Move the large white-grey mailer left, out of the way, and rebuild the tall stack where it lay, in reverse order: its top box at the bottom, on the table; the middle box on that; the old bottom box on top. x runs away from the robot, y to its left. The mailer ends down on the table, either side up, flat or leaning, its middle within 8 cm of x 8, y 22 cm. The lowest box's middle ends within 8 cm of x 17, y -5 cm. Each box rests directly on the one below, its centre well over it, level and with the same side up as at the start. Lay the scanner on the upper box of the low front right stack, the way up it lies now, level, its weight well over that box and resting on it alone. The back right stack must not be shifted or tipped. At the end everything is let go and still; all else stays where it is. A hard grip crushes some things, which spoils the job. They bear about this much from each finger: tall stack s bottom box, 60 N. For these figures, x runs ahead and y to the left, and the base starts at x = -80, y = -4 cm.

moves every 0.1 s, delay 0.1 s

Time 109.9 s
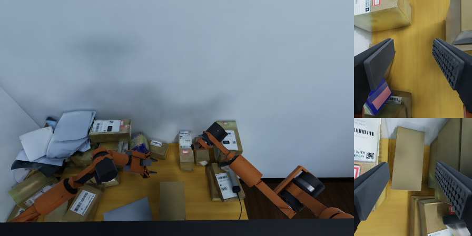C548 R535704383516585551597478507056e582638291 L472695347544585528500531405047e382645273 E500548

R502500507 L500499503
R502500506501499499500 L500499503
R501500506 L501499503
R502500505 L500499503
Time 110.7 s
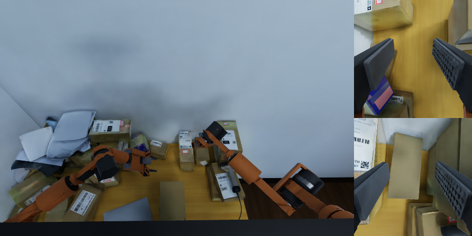C548 R536705388517583553597476508056e581637293 L472695350543586528500531405047e382644275 E500548

R501500504 L500500502500500501500
R502500505501499500500 L500500502
R502499505 L501499502
R502500504 L500499502
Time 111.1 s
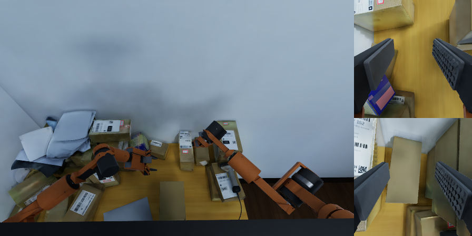C548 R537705390517582554597476508056e581637293 L472695351543586528500531405047e383644275 E500548

R501500504501500499500 L500499502
R501500504 L500500502
R501500502
hold
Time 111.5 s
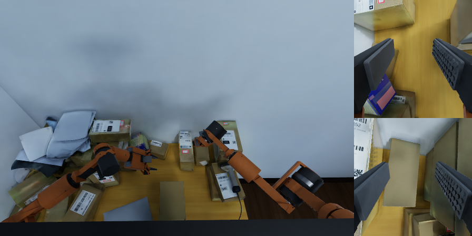C548 R538705391517582555596474508056e581636294 L472695351543586528500531405047e383643276 E500548

hold
hold
R504504506500498495460
R508510511500496490460
R511514516500494487460
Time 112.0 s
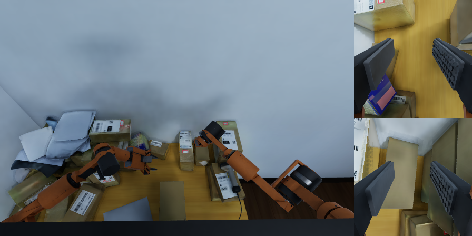C548 R539707393521581555595469510035e579635295 L472695351543586528500531405047e383643276 E500548

R513517519500493485475
R513517519500493484495
R513517519500492484500
R512516519501492484500
